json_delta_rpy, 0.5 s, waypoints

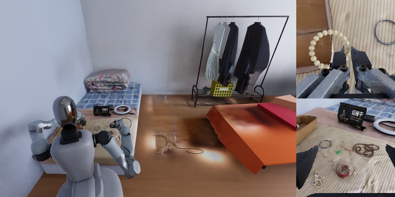R 418 -326 252, 93 26 -26, 27 -96 0, 92. L 654 11 117, 49 -9 -87, -19 -98 0, 9. Camera -924 -256 1275, 82 -29 -49, -33 -94 0

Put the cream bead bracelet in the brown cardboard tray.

{"left": {"position": {"x": 27.2, "y": 54.5, "z": -37.8}, "rotation": {"roll": -0.3, "pitch": 0.1, "yaw": 2.9}, "grip": 0.00}}
